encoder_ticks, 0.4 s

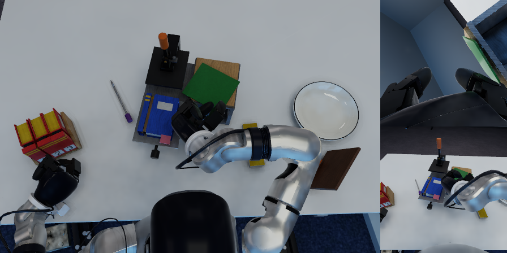R joints -90 -46 69 -31 -53 -38 68, 304 -64 192, 80 -59 -1, 34 48 -81, 33, tips -13 64 130, -15 106 127, -49 43 59. L joints 44 66 12 -5 92 10 61, 214 338 54, 81 39 -45, 44 -90 1, 0, tips 3 79 121, 5 85 127, 46 40 57. Camera 1 0 849, 36 -1 -93, -2 -100 0
1020,1527,2830,1696,1443,1619,2822,33,-13,64,130,-15,106,127,-49,43,59,2549,2804,2185,1996,3094,2166,2744,0,3,79,121,5,85,127,46,40,57

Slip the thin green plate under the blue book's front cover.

971,1577,2918,1730,1544,1494,2824,24,-13,67,129,-14,103,127,-49,43,59,2549,2804,2185,1996,3094,2166,2744,0,4,79,122,5,85,127,46,40,57
